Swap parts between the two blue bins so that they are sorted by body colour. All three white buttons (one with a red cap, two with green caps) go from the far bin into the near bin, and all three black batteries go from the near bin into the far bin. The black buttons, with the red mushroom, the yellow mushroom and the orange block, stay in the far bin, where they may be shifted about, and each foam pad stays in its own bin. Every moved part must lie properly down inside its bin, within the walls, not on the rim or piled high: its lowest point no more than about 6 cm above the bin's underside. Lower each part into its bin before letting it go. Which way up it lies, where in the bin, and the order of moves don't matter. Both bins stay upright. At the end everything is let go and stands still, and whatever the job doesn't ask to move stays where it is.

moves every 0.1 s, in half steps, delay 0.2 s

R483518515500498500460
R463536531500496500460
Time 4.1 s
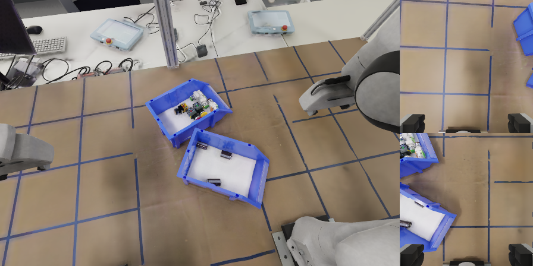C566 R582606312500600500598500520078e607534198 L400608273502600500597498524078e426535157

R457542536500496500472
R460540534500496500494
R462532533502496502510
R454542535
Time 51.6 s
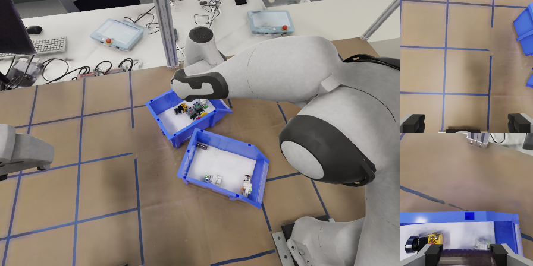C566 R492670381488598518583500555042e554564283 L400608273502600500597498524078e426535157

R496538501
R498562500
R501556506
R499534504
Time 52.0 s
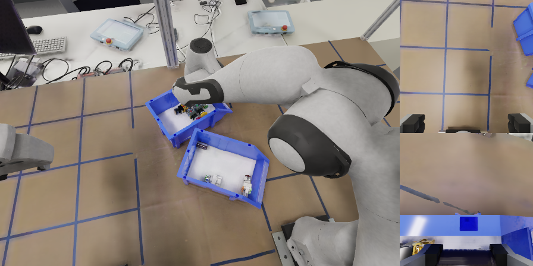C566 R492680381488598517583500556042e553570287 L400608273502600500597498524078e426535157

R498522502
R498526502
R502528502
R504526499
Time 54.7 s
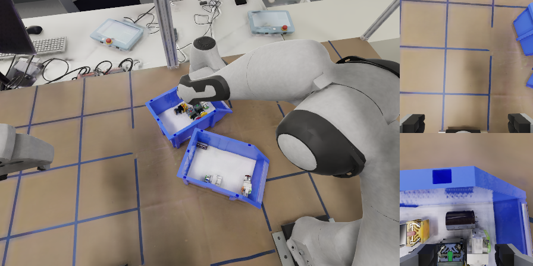C566 R501673376495600505587502550038e556565285 L400608273502600500597498524078e426535157

R510498492493504496506
R511492496494502499500
R511490494494502499500
R512492492492504498500
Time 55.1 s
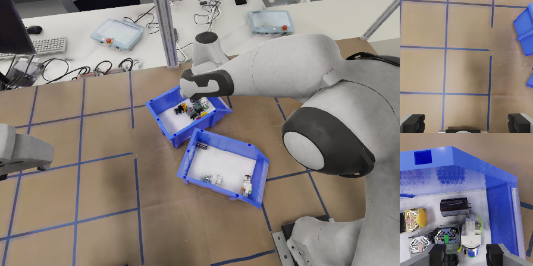C566 R503673374497600500588502547036e557563285 L400608273502600500597498524078e426535157

R510494492492504498500
R505496497
hold
hold
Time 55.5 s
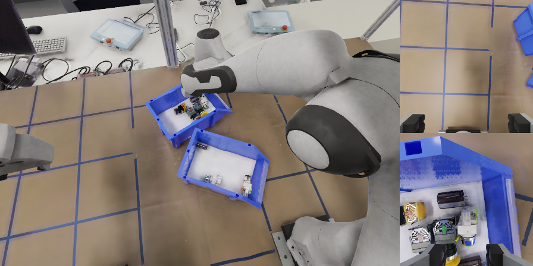C566 R505672372499600496589503545036e558562285 L400608273502600500597498524078e426535157

hold
R500508500
R500514502
R500514502
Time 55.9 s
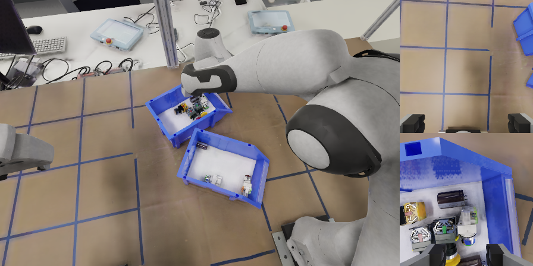C566 R505672372499600495589503545036e558563285 L400608273502600500597498524078e426535157

R499512504502502500500
R500512502
R500514502
R500514502
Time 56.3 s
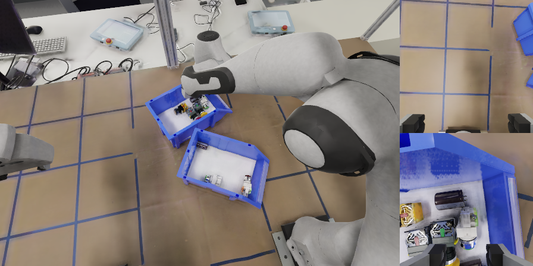C566 R505675373499600496590503544036e558564286 L400608273502600500597498524078e426535157

R500512502502502500500
R500510502
R500514502
R498514502
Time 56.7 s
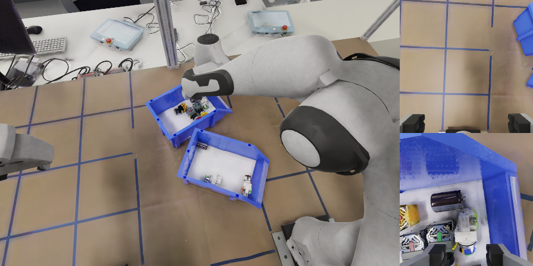C566 R505677373499600496590503543036e557565286 L400608273502600500597498524078e426535157

R498512502
R498512502
R500514502502502502500
R500514502
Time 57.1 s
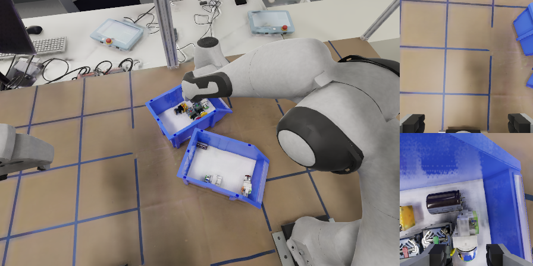C566 R505680373499600496590503543036e557567287 L400608273502600500597498524078e426535157

R500514500
R498512500
R498512500
R500514502
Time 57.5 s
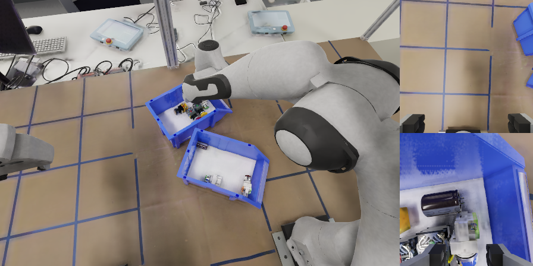C566 R505683373498600497590503543036e556568288 L400608273502600500597498524078e426535157

R500514502
R498510502
R498510500
R498512500
